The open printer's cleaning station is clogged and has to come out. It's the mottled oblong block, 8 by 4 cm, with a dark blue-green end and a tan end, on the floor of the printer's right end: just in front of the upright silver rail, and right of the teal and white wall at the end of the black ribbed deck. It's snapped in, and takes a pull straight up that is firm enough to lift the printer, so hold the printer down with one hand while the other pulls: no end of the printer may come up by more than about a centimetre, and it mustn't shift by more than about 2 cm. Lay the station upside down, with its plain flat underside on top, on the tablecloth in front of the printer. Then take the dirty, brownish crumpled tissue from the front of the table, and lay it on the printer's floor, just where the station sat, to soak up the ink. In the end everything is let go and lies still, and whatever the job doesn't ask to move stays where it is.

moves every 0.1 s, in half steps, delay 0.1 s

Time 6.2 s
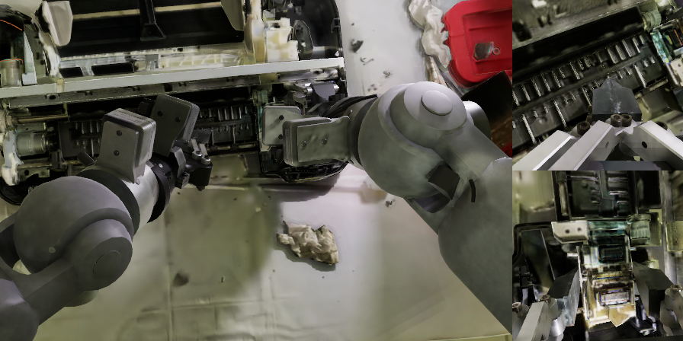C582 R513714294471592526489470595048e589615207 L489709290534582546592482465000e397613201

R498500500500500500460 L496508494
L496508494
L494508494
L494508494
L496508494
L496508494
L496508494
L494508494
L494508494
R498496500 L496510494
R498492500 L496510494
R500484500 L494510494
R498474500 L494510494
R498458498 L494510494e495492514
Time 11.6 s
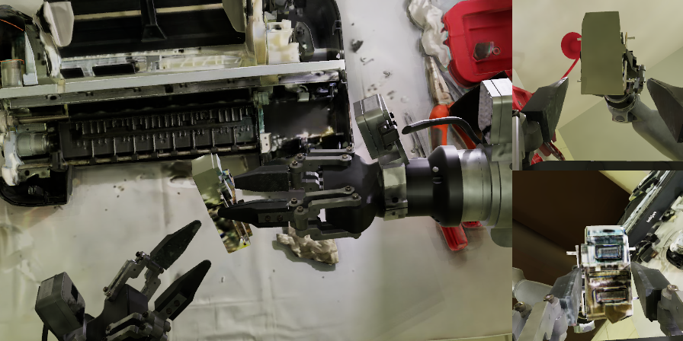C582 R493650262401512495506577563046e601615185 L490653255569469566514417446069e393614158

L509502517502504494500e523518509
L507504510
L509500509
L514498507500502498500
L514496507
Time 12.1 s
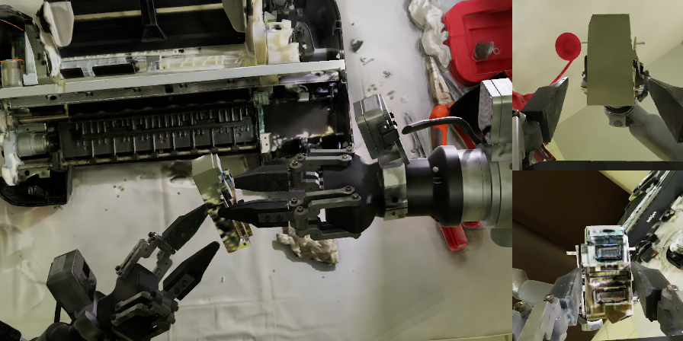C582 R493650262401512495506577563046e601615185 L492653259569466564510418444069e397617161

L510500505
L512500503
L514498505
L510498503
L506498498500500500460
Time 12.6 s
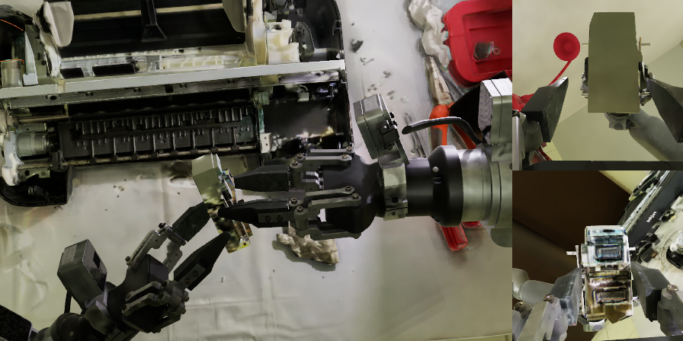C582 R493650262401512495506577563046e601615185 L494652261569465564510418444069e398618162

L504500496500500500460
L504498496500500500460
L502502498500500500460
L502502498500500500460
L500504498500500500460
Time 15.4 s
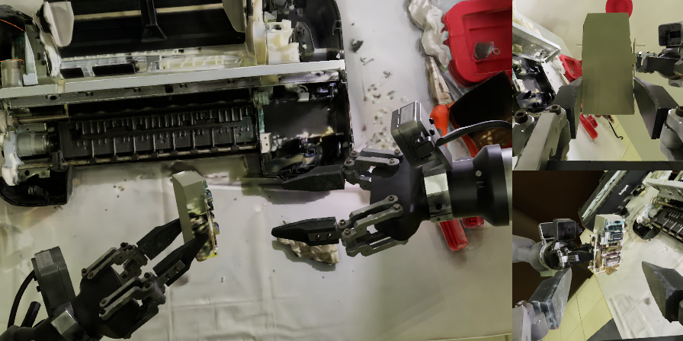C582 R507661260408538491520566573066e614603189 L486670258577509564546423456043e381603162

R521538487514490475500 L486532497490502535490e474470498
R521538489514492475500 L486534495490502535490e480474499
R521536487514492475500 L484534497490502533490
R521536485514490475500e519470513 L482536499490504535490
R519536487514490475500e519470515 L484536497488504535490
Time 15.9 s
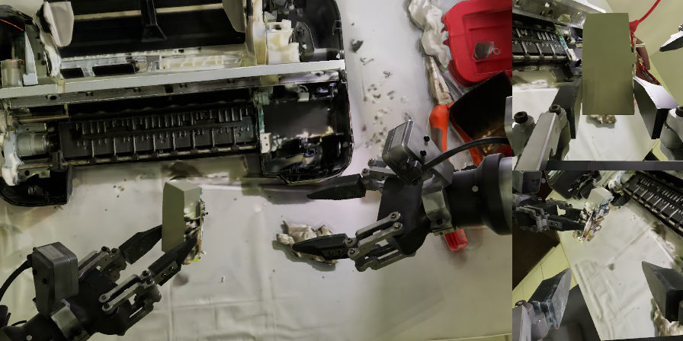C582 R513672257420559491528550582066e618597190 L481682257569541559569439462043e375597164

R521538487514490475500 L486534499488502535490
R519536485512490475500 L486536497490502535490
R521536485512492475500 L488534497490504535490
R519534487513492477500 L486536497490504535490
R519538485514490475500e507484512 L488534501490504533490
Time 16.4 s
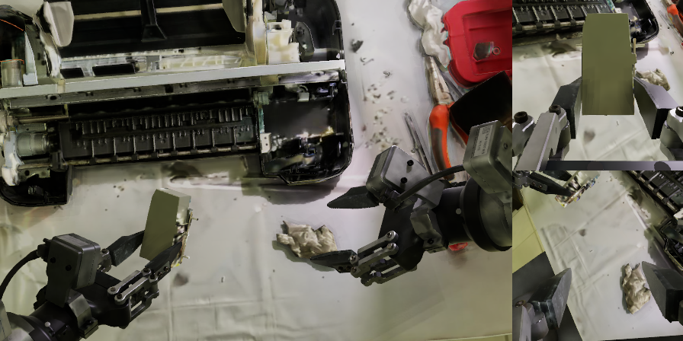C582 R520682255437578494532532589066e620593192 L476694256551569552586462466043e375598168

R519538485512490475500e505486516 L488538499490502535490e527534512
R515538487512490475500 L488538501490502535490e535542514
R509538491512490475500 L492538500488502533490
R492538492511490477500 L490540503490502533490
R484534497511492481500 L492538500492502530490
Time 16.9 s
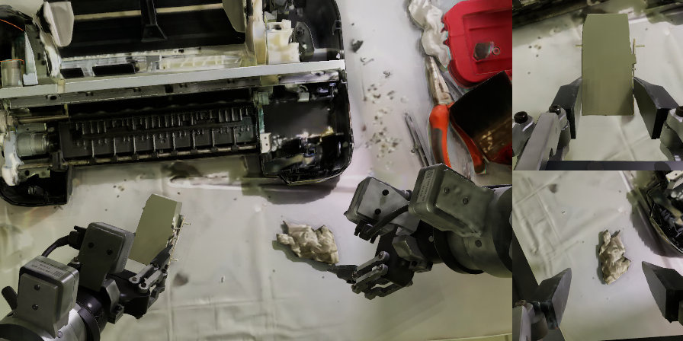C582 R524693254458591501531514594066e620591198 L472705255526587543593488466043e382606173

R492524496507492484500 L494528500495502520490
R498520498507492486500 L496524500495502512490e508506539
R496520502507494488500 L492524502497500510490e501500542
R492518498505494490500 L492522504500500508490
R496514498505494490500e481472557 L496520498498500506490
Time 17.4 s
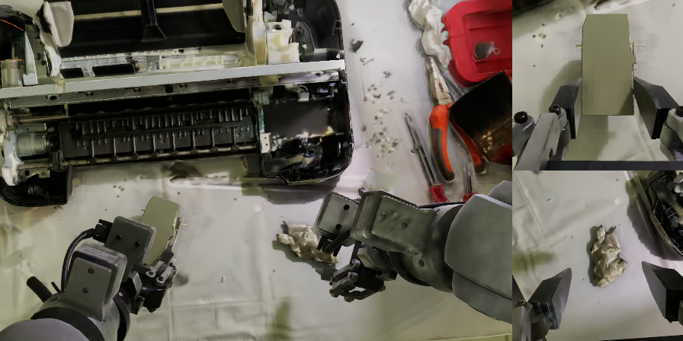C582 R522699254468595505528505596066e618583214 L471711255516591539594498466043e387610180

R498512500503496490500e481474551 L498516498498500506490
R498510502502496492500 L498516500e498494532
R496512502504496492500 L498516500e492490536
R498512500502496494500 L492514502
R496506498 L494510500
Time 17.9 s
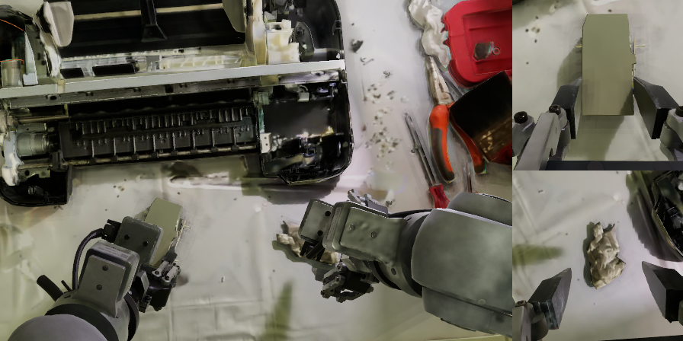C582 R521702253474596507526500597066e614579223 L472714255514591539594500466043e387610185

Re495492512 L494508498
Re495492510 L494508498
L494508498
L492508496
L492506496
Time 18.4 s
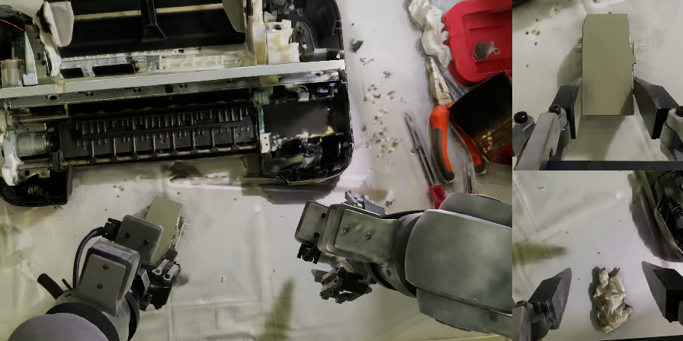C582 R522703254475597506525500597066e613578225 L472714255514591539594500465043e387610185

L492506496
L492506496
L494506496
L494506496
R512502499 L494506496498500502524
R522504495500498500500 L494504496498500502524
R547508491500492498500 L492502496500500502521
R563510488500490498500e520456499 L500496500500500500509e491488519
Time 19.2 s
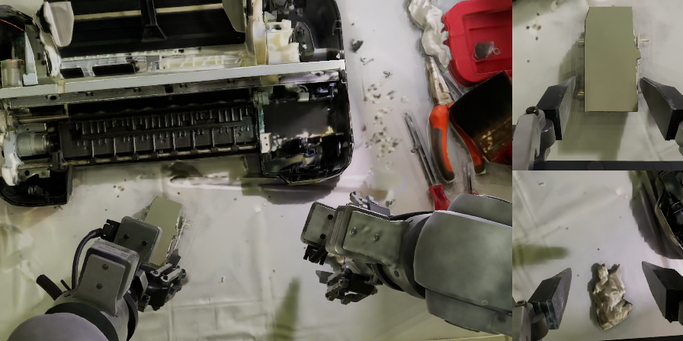C582 R525703253474596506522500597066e614577224 L470715255513591538594501466064e387609185

R561518490500492498500e514462505 L500478492e481480519
R553526493500492498500 L499458490
R526534496 L493442482502500498512
R510538499 L485434475502502498512
R498528498 L489448483500502498508e468464502
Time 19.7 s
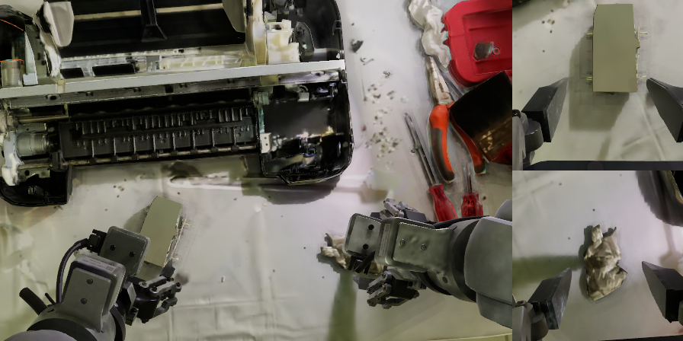C582 R534710251474596505518500598066e616573225 L467706251513591538594502466075e381604186

R498524496e483506517 L491454489500500498513e471464508
R496522500e483502521 L487454491502500498511
R498520500 L487458489502502498509
R498516502 L492466492
R498512498 L494472492
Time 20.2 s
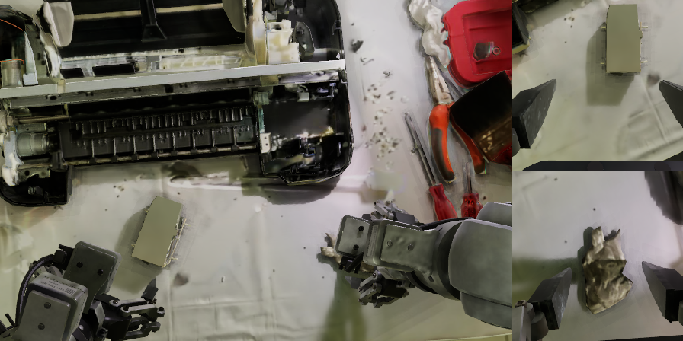C582 R533714252474596505518500598066e612575228 L463697247513591539594501465087e374596186

R498510496 L494476496e485478511
R500508498 L496480496e487478515
R500508498e489494515 L498482500
R500506498e487492517 L498482496
R502506500 L496482498
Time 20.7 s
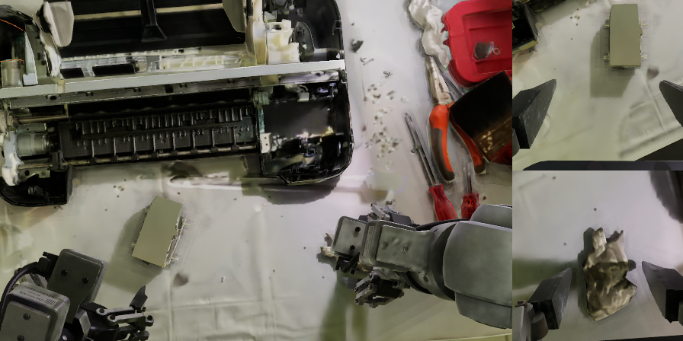C582 R532716251474596504518500598066e611575229 L460693246513591539594501465087e371591186

R502506502 L498482498
L500488500
R500502498500500500460 L502492502e497492512
R500502496500500500460e496496508 L504494502e499494512
R500502496500500500460e496496508 L504494502
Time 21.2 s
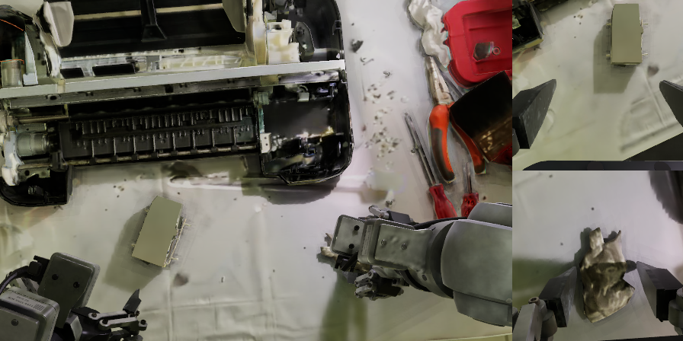C582 R532717251474596505518500598040e610575231 L460691245513591539594501465087e370589187

R502500500500498498461 L504496502
R502500500500500500461 L504496502
R500500500500500500461 L504496502
L502496502
L502498502
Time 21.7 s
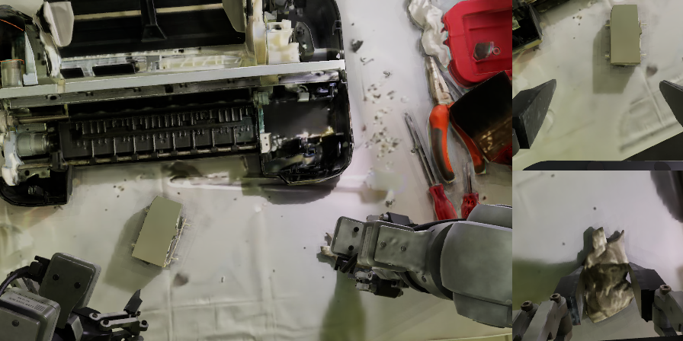C582 R532717251474596504517500599040e610574231 L460691245514591539594501465087e370589187

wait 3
R500490500502498500490
R500480500504496500490
R493458512508492500490
R489440523510488499490
R477436549512486501490
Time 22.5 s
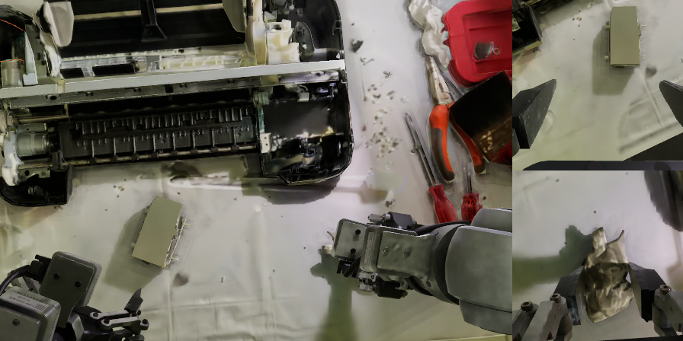C582 R532710253475596508512495599040e610570232 L460691246514591539594501465087e370589187

R468442566512486501490
R469464574512488501490e474472536
R465480574510488501490e466482540
R476492565508490498490
R474494567510492499490
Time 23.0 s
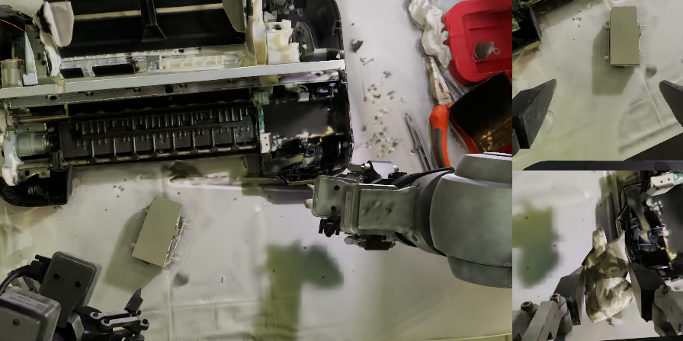C582 R525702269474596513501487599040e605565239 L460691246514591539594501465087e370589187

R472496570510490501490
R472496566508490500490
R478506567510492499490
R476514565510490501490
R483514543506492500490
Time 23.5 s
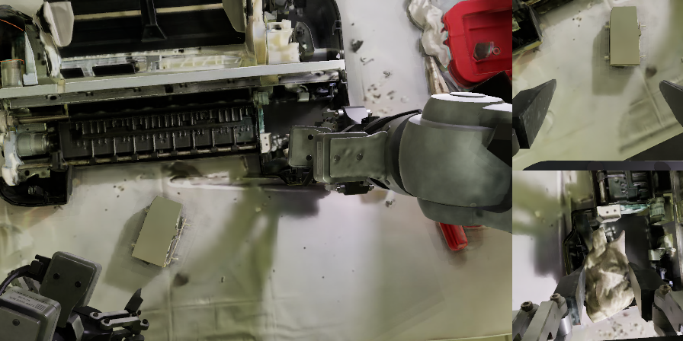C582 R518703285472594518493479597040e598566244 L460691246514591539594501465087e370589187

R492522532504496498490
R491530523504496500490
R491528517
R493526510
R492524506
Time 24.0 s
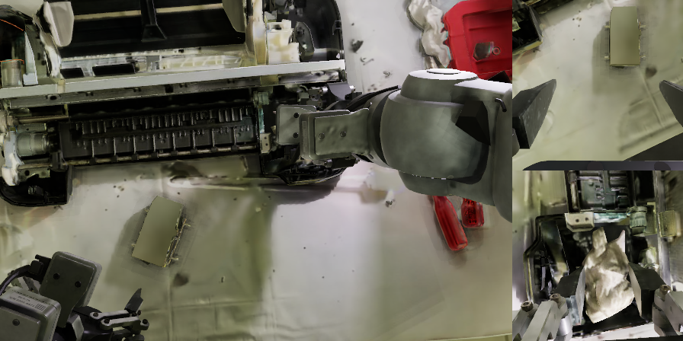C582 R516709291472594520490476597040e592570247 L460691246514591539594501465087e370589187

R494520504
R494516504
R494514504
R494508502
R494508502
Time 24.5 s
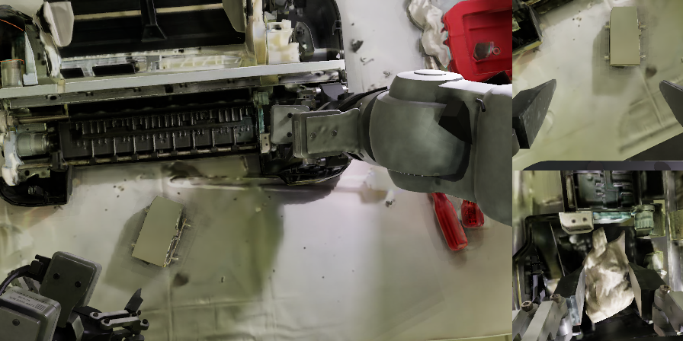C582 R515713291472594520490476597040e589573247 L460691246514591539594501465087e370589187

R494510504
R494510504
R496504502
hold
hold
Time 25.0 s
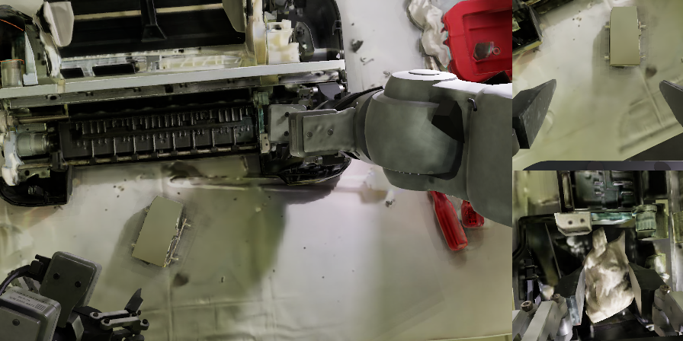C582 R514715292472594520490476597040e588574247 L460691246514591539594501465087e370589187

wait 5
R498500500500498500514
R500500500500498500511
R502500502502500500509
hold
hold
hold
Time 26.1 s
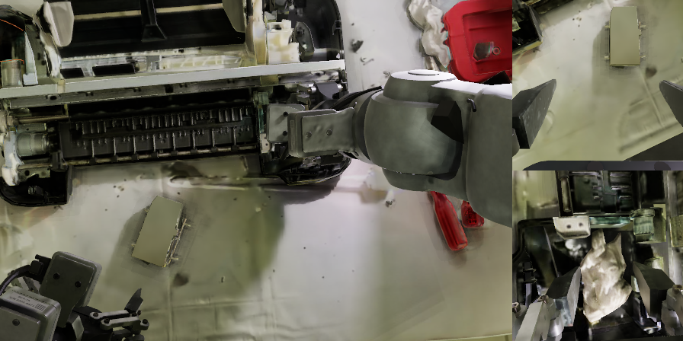C582 R514714292471593521490475596050e589573247 L460691246514591539594501465087e370589187

hold
R504492496
R506484494
R510464493
R515448489
R517432477500500500519
R520422467500500500519
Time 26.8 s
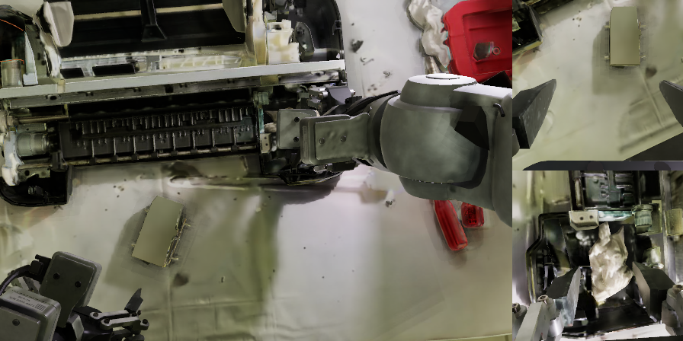C582 R518705288472594520490476597055e595567245 L460691246514591539594501465087e370589187

R521420457502498502533
R521422453502498502524
R517442459500500500515
R508456474500500500505
R503478488
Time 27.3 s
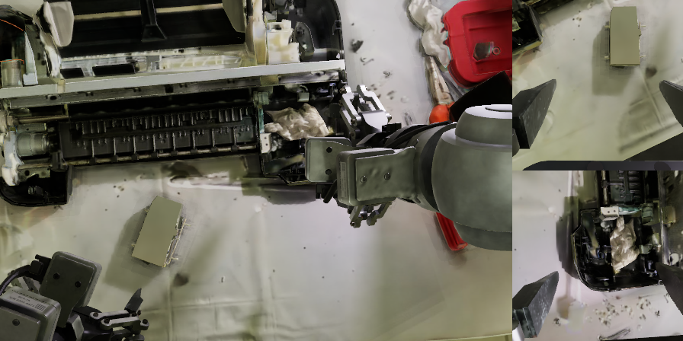C582 R523690278472594520489476597087e606557240 L460691246514591539594501465087e370589187

R500490500
hold
R500498504
hold
hold
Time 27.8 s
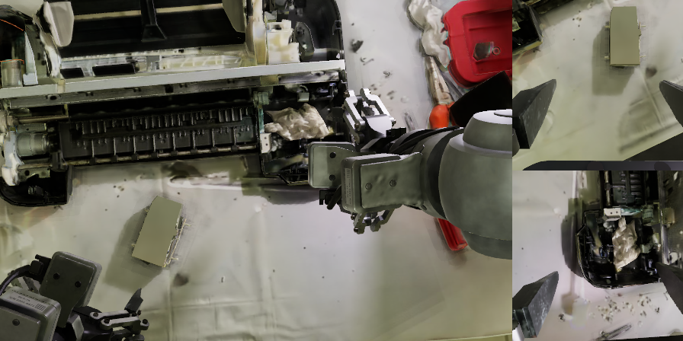C582 R523689277472594520489476597087e607555240 L460691246514591539594501465087e370589187

hold
hold
hold
hold
hold
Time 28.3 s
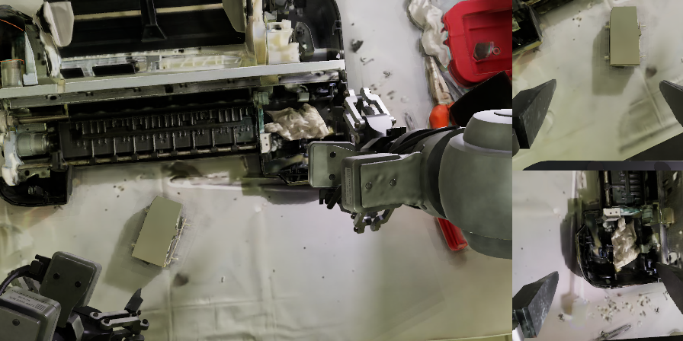C582 R523689278472594520489476597087e607555240 L460691246514591539594501465087e370589187

hold
hold
hold
hold
hold
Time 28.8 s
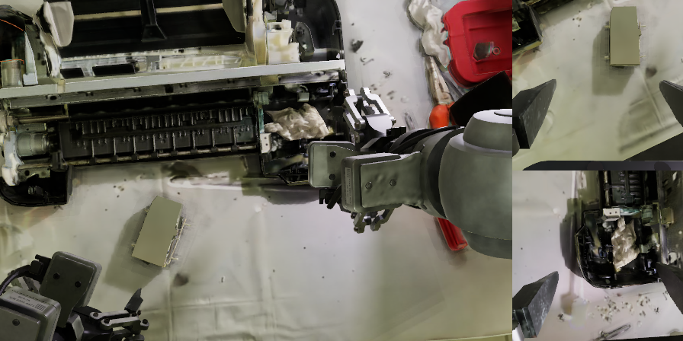C582 R523689278472594520489476597087e607555240 L460691246514591539594501465087e370589187

done
